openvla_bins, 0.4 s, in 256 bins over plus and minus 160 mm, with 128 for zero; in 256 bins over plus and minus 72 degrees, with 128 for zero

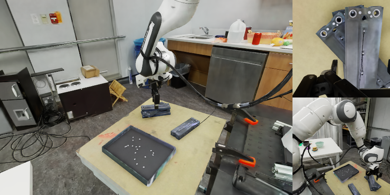R 53 42 878, 4 88 47, -10 -46 88, 78. Camera 398, -4 -88 -47

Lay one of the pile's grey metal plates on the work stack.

129 132 131 128 128 128 225
